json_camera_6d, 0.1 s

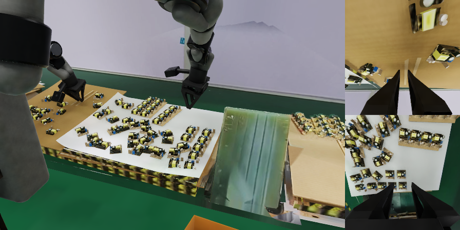R 66 -41 920, -15 83 54, 40 -45 80, 42. L -406 -71 1169, 14 68 72, -92 -18 35, 18. Camera 522, 0 -88 -48
{"right": {"position": [0.066, -0.041, 0.920], "rotation": [-0.906, -0.336, 0.258, 0.395, -0.452, 0.800], "gripper": 0.042}, "left": {"position": [-0.406, -0.071, 1.169], "rotation": [-0.372, 0.708, -0.600, -0.917, -0.181, 0.354], "gripper": 0.018}}

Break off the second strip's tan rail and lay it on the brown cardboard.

{"right": {"position": [0.066, -0.041, 0.920], "rotation": [-0.906, -0.336, 0.258, 0.395, -0.452, 0.800], "gripper": 0.044}, "left": {"position": [-0.409, -0.096, 1.153], "rotation": [-0.375, 0.712, -0.594, -0.917, -0.194, 0.348], "gripper": 0.019}}
